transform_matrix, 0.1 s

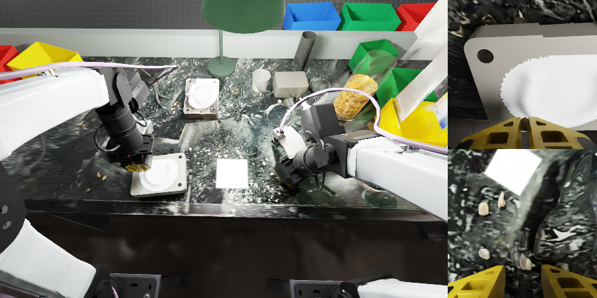R 299 -160 30, 29 20 -94, 55 -83 -1, 26. L 274 215 71, -22 -2 -98, 13 -99 -1, 5. Camera 56 -1 559, 49 2 -87, 3 -100 -1
right matrix: 0.783 0.553 0.285 0.299 0.515 -0.833 0.201 -0.160 0.348 -0.010 -0.937 0.030; gripper: 0.026
left matrix: 0.967 0.126 -0.220 0.274 0.124 -0.992 -0.023 0.215 -0.221 -0.005 -0.975 0.071; gripper: 0.005

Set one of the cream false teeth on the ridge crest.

right matrix: 0.785 0.552 0.282 0.303 0.514 -0.834 0.200 -0.159 0.345 -0.012 -0.938 0.019
left matrix: 0.966 0.134 -0.223 0.274 0.132 -0.991 -0.024 0.214 -0.224 -0.006 -0.975 0.060; gripper: 0.002
